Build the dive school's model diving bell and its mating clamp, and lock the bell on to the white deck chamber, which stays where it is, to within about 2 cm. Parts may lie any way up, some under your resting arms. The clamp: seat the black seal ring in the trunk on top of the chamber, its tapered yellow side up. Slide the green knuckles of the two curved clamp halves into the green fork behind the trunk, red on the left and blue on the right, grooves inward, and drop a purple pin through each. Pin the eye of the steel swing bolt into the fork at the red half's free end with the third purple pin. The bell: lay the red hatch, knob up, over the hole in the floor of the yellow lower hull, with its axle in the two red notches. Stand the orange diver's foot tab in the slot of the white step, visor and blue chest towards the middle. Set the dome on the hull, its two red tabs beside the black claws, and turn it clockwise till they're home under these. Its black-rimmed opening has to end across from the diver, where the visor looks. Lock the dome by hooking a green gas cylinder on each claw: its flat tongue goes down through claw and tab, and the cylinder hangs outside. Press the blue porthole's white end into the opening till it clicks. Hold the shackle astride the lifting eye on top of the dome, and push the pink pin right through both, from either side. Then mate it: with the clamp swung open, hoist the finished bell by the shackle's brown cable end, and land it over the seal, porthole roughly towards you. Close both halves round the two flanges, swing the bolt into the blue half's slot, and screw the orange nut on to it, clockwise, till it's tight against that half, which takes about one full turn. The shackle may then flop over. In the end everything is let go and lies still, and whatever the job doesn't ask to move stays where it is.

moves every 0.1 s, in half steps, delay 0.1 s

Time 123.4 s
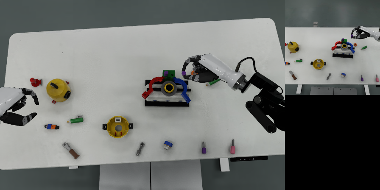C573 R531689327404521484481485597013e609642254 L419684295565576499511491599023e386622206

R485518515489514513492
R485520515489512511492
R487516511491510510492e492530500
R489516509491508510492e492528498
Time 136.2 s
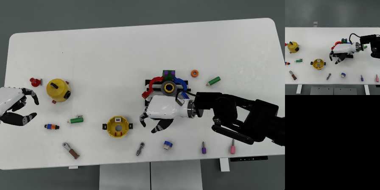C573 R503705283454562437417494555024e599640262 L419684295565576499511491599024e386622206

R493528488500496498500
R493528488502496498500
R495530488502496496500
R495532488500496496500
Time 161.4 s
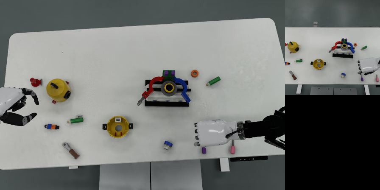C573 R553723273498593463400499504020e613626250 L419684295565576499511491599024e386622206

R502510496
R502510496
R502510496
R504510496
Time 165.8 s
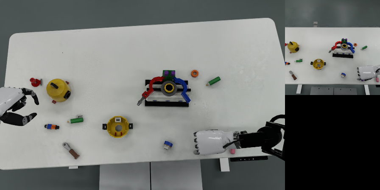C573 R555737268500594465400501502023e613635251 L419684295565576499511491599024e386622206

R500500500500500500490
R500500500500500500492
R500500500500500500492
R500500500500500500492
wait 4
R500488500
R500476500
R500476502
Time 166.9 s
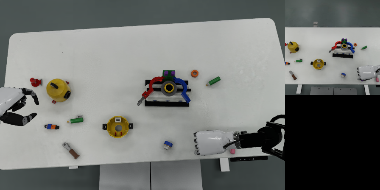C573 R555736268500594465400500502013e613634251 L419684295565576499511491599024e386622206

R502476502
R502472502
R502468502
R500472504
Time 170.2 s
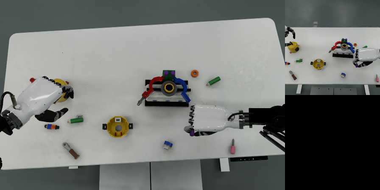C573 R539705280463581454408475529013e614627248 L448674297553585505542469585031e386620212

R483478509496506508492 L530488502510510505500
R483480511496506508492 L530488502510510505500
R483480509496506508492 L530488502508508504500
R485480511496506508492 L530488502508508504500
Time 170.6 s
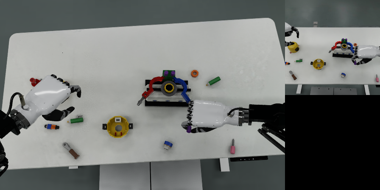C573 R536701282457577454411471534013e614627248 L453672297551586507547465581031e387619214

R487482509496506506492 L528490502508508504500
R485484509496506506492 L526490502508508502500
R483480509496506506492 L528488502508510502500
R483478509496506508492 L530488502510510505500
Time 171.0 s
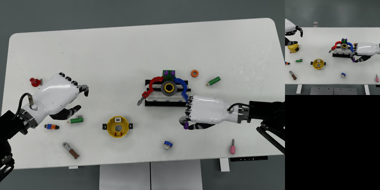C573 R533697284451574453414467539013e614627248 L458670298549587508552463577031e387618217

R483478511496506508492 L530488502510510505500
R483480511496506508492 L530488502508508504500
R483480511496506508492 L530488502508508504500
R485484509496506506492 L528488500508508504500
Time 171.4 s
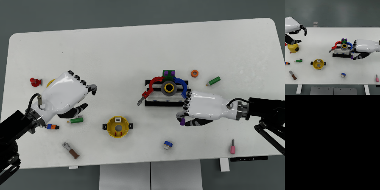C573 R529693287445569454418464544013e614627249 L463668298547588511558460571031e388616220

R485484509496506506492e504510496 L526490502508508504500
R483480509496506508492e504510496 L528488502510510505500
R488486507494508508492 L530488502510510505500
R487484509494508508492 L532488502508510504500
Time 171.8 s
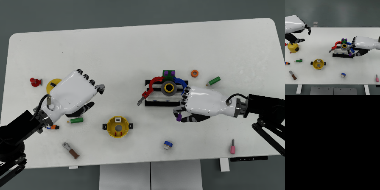C573 R526688289438564455422460549013e614628249 L469666299545588513564458565031e390614224

R485480511496506508492 L532488502508510504500
R483482509496506506492 L530488502510508503500e507502520
R486484507496506506492 L526490502508506502500e505504516
R484482507496506506492 L524496497506508504500
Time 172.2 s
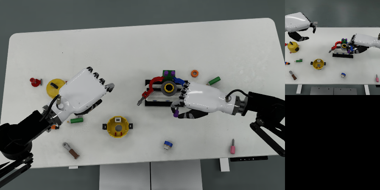C573 R523685291434560456427459554013e614628249 L474663299544588516568456559031e391613228

R483480511496506508492 L526494500506510504500
R483478511496506508492 L528492502508508504500
R483480511496506508492 L530488502510508505500
R481480509494506508492e502514500 L532488500508510504500
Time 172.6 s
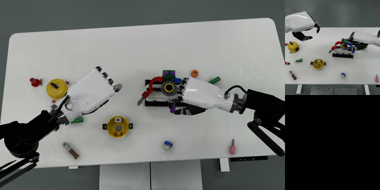C573 R520680294428554457432456559013e614629249 L480662299542589518573455552031e394612232

R481480509494506508492e502516500 L532488500508510504500
R490492505494506506492 L526488502508508504500
R488488505496506506492 L526488502508508502500
R484482507496506508492 L526488504510508503500
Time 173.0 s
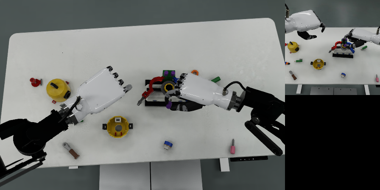C573 R517676296424550459437455563013e614630249 L485660299540589520576455546031e396611235

R481480509496506508492 L528488504510508505500
R483480511496506508492 L530488502508508504500
R483480509496506508492 L530488502508508504500
R483480509496506508492 L526490502508508504500
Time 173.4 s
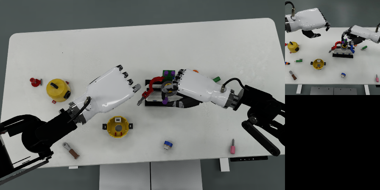C573 R514672298419543461443454568013e613630250 L491658300539589523580455539031e399609239

R484482507496504506492 L524492501508508504500
R490488503 L516494501506506502500
R490490503498502504492 L516492501504504502500
R490488505498504506492e500512500 L516492503506504502500
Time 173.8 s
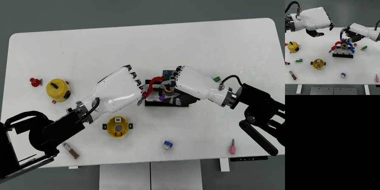C573 R512669300416540463446453570013e613631251 L495657300538589525583455534031e401608242

R488488505498504506492e500512500 L518492501506506502500
R492498502494504504492 L516492501504506502500
R492494504 L516492501504504502500
R492492504498502502492 L514494501504504502500
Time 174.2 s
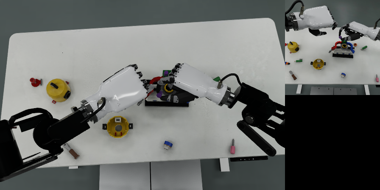C573 R510666301414536464450453573013e613632251 L498655300538589526584455530031e403607243

R492492504498502504492 L512496501504504502500
R492492502 L510494501
R494494504498502502492 L510494501504502500500
R496494504 L508496502
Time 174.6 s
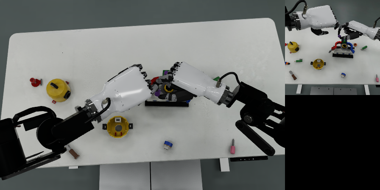C573 R509665302413534465451453574013e612632251 L499655300537589527585456528031e404606244

R494494502500502502492 L508496500504502500500
R494494502 L508496500504504500500
R494494502498502502492 L508496500
R494494502 L508496500502502502500
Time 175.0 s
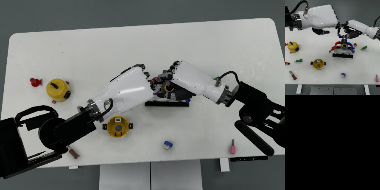C573 R508664302412533466454453575013e612632252 L501654301537588529586455525031e405606245

R494494502498500502492 L508496500
R494494502498502504492 L508496500502502500500
R496496502 L508496500
R496496502 L508496500502502502500
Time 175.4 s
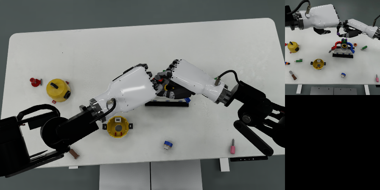C573 R507663303411532467455453576013e612632252 L502654300537588529587456524031e406606246

R494496502 L508496500502502502500
R494494502500502502492 L508496500502502500500
R496496502 L506498500
hold
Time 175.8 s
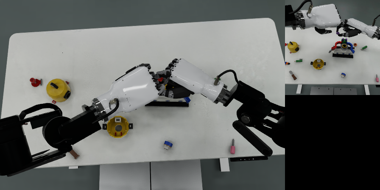C573 R506662303410531468456452576013e611632252 L503653301537588529587456522032e407605247

hold
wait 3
L506514506
L511524511
L510526507
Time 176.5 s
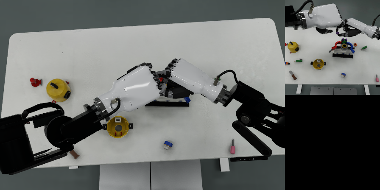C573 R506662303410530468456453576013e611632252 L504654302537588530587456522032e408606248

L508522504
L506520504
L506520504
L504518504
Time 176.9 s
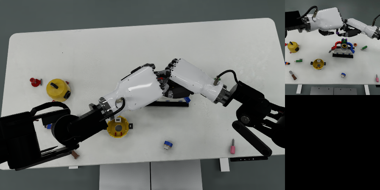C573 R506662303410530468456453576013e611632252 L506658303537588530587456522032e410607251

L502512502
L502512502
L504514504
L504514504
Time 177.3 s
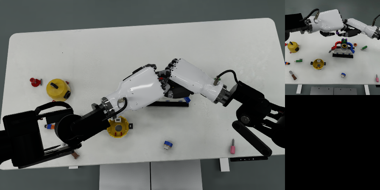C573 R506662303410530468456453576013e611632252 L507661304537588530587456522032e411608252

L502508502
L500504500
hold
hold
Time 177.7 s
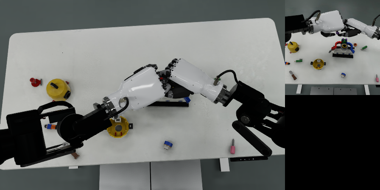C573 R506662303410530468456453576013e611632252 L507661304537588530587456522032e412608253

L500502500500500502466
L500502500500500502466
L502498498500500500492
L502498498500500500492
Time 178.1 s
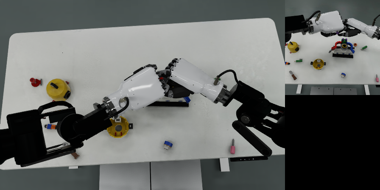C573 R506662303410530468457452576013e611632252 L507662304536588530587457523013e412608253

L500498498500502500492
hold
hold
hold
hold
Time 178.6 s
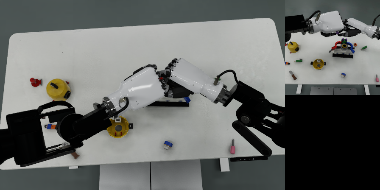C573 R506662303410530468456452576013e611632252 L507662304536588529587457522013e412608253

R500500500498500500527
R500502500498500500527
R500500500500500500518
R502500500500500500506 L498502504
L498502504
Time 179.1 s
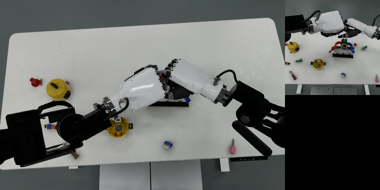C573 R506662303410530467456453577030e611632252 L508661303537588529587456521013e412608253

L498502502
hold
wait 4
R510496505
R521492509
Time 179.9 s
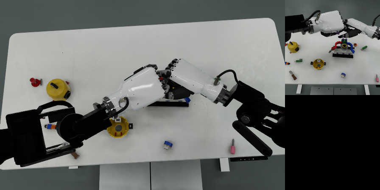C573 R507662303411530467456453577030e612632252 L507661304537588529587457522013e412608253

R527490512
R527490512
R525490512
R526494508
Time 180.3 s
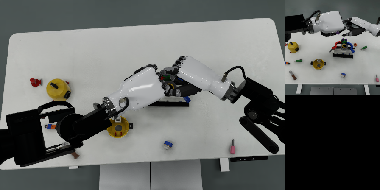C573 R512660305411530467456453577030e614631250 L507662304537588529587457522013e412608253

R528496504500504498500
R530500504498506498500
R532500502496506498500
R532502500496506498500
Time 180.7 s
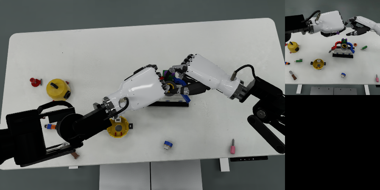C573 R517660306410531469457455578030e616630247 L507662304537588529587457522013e412608253

R530500502498504498500
R518500501
R518504499498504498500 L500506504496498500492
R524508495496506496500 L498512506494496502492
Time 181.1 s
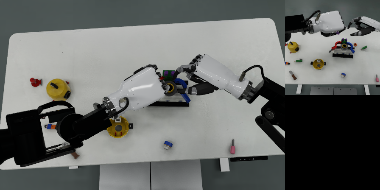C573 R522660306410531471459456580030e618628243 L507662304536589529587457523013e412608253

R530510496494508496500 L498514506492494502492
R530508496494508496500 L498514506492494502492
R528508496494508496500 L498514506494496502492
R528508496496508496500 L498514506494496502492
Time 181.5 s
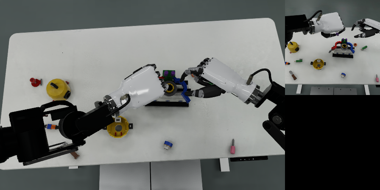C573 R527662305409533474461461583030e620627240 L507665305534590525587459528013e413609254

R528508496496508496500e514502475 L498514506492496502492
R526508496496508498500e512502475 L498514506492496502492
R528514494494508498500 L498514506494496502492
R530510496494508496500 L498514506494496502492
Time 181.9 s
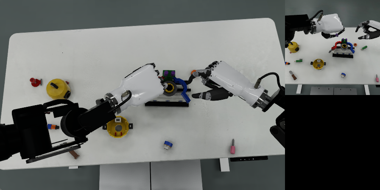C573 R533664304409534478465464587030e623626235 L506668306533592521586462533013e414609255

R530508496496508496500 L498514508492494502492
R528508496496508496500 L498514508492494502492
R528508496496508496500 L498514506492496502492
R528508496494508496500 L498514506492496502492
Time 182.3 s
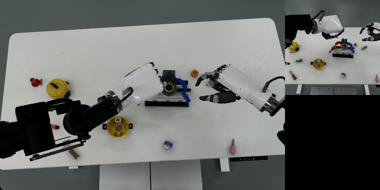C573 R539665303409536481469468589030e624625230 L506671307531594517586465538013e416610257

R530510496494508496500 L498514506492496502492
R526508496496506498500 L498512506494496502492
R526508496496506498500 L498512506494496502492
R526508496496506496500 L498514506492496502492
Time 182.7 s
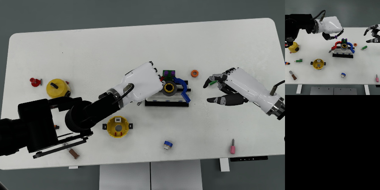C573 R544667302409537484472471592030e625623227 L505674308530595513585468542013e417610258

R528508496496508496500 L498516506492496502492
R528508496494508496500 L498514506494496502492
R530508494494508496500 L498514506492496502492
R530508496496508496500 L498516508492494502492
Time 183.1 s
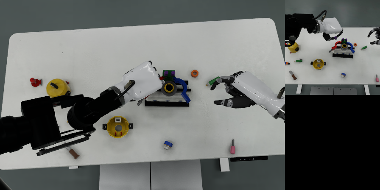C573 R549669301409539487476475594030e626622223 L505676308528596508584471546013e418611259

R528510496496508496500 L498516508492494502492
R526508496496506498500 L498514506494496502492
R526508494494506498500 L498512506494496500492
R528508496494508496500 L498514506492496502492
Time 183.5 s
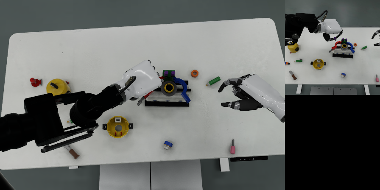C573 R555670300409541490480479596030e626620219 L504679310527596504582474551013e419612260

R528508496496508496500 L496516506492496502492
R528508496496508496500 L498516506492496502492
R528510494494508496500 L496516506492496502492
R528508496494508496500 L498514506492496502492
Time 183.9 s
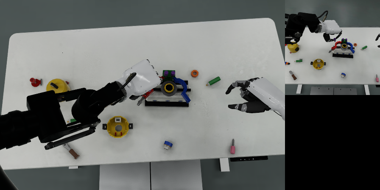C573 R561672299410543494485482597030e626619216 L504682311526596499581478554013e421613261

R528508496496506496500 L498516506492494502492
R526508496496506496500 L498514506494496502492
R526508496496506496500 L498514506494496502492
R528508496496508496500 L498514506492496502492
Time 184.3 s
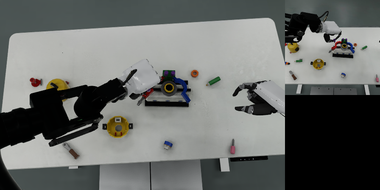C573 R566674298411546496488486598030e626618213 L503685311525597495579482558013e422614262

R530510496496508496500 L498516506492496502492
R528510494494508498500 L496516508492494502492
R528510496494508496500 L496516506492494502492
R530508496496508496500 L498516506494496502492
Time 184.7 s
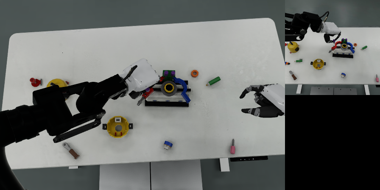C573 R572676297412548499494490599030e626617209 L503689313525596490577487562013e424616264

R530508496496508496500 L498516506494496502492
R526508496496506496500 L498514506492496502492
R526508496496506496500 L498514506492496502492
R528510496494508496500 L498514506494496502492
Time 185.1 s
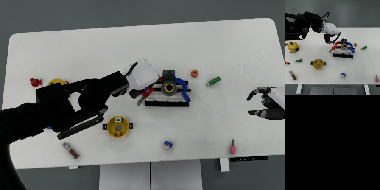C573 R577677296413550502498493600031e626616207 L502691313524596486576491565013e425617265

R530510496494508496500 L498516504494496502492
R530508496496508496500 L498516504494496502492
R530508496496508496500 L498516504494496502492
R530510496494508496500 L498516506494498502492
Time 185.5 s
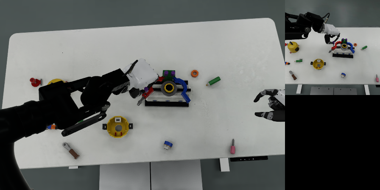C573 R583679295415552505503496600031e625615205 L502695314523596482574495567013e427619266

R528510496494506496500 L498516506494498502492
R526508496496506496500 L498514506494496502492
R524508495496506496500 L498512502
R524508495496506498500 L498508502
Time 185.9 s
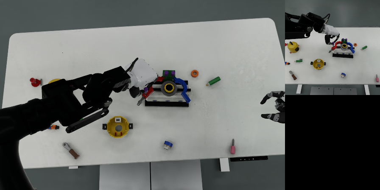C573 R588681294416555507508500600031e625614204 L502697315523595478573498569013e428620267

R522506497498506498500 L500508502
R518504497498504498500 L500506504
R516504499498504498500 L500506502
R514504499498504498500 L500504502
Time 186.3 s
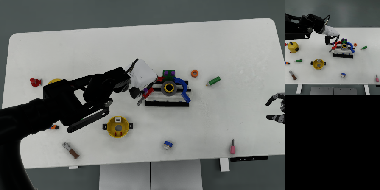C573 R592682294417556508511501599031e625614203 L502699315523595478573498569013e429621267

R512506497496504498500 L500504502
R512504497 L498504504
R512502499498504498500 L498504504
R510502499 L500502504
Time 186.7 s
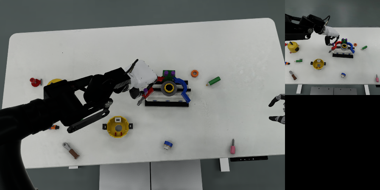C573 R594682293418557509513503599031e625614202 L502700315523595478573498569013e429621267

R508504498 L500502502
R508504498498502498500 L500502502
R508502500 L500502502500498500492
R506500500 L500502502
